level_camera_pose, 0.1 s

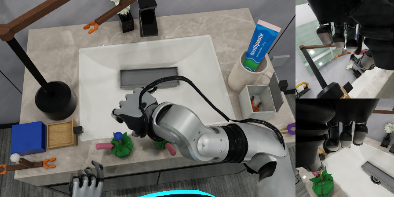R -43 520 186, -10 99 -6, 74 4 -67, 31, tips -11 -75 149, -12 -121 146, 6 -80 107, 19 -83 99, 33 -86 91. L -138 620 120, -13 37 92, 51 -77 39, 23, tips -5 76 146, -8 113 144, 7 78 106, 19 80 98, 33 85 91. Camera 669, 0 90 44, 100 0 0
R489630296490599494574504433031t500500500i500500500m500500500r500500500l500500500 L466655280487537592551423539023t500500500i500500500m500500500r500500500l500500500

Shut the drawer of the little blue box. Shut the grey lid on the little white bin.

R505627301480598493563507423036t500499500i500501500 L460655282493569572541436565026i500499500
